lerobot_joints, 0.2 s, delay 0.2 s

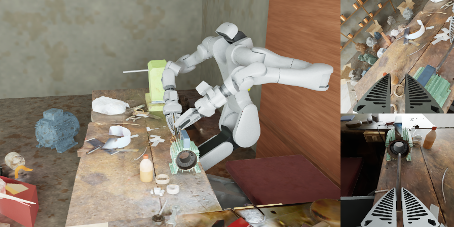R joints -82 -66 -9 -152 36 -51 35, 277 -4 77, 12 69 -71, 98 -18 -1, 13. L joints 151 47 -81 -157 -33 30 -38, 362 271 235, 65 -37 -67, -75 -45 -48, 37. Camera 923 1685 844, -32 -88 -34, -94 34 0
{"right_j1.pos": -82.4, "right_j2.pos": -66.1, "right_j3.pos": -9.1, "right_j4.pos": -152.2, "right_j5.pos": 35.7, "right_j6.pos": -51.5, "right_j7.pos": 34.9, "right_grip.pos": 11, "left_j1.pos": 150.6, "left_j2.pos": 47.1, "left_j3.pos": -81.1, "left_j4.pos": -157.0, "left_j5.pos": -33.2, "left_j6.pos": 29.7, "left_j7.pos": -38.3, "left_grip.pos": 31}

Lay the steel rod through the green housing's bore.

{"right_j1.pos": -69.4, "right_j2.pos": -56.9, "right_j3.pos": -24.6, "right_j4.pos": -153.7, "right_j5.pos": 33.1, "right_j6.pos": -62.1, "right_j7.pos": 29.8, "right_grip.pos": 0, "left_j1.pos": 150.6, "left_j2.pos": 47.1, "left_j3.pos": -81.1, "left_j4.pos": -157.0, "left_j5.pos": -33.2, "left_j6.pos": 29.7, "left_j7.pos": -38.3, "left_grip.pos": 32}
